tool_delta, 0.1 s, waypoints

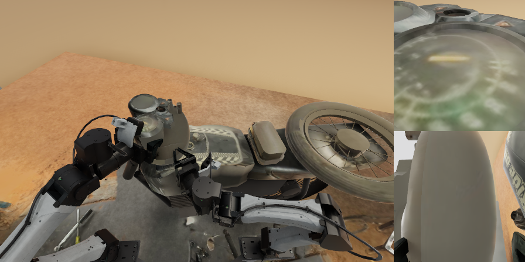R -55 519 332, -48 1 87, 0 100 -1, 80. L -152 463 379, 49 28 83, 86 0 -51, 94. Camera 1615, 1 75 66, 100 -2 0

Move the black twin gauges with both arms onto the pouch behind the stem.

R487520507499505501482 L473494498500498500482
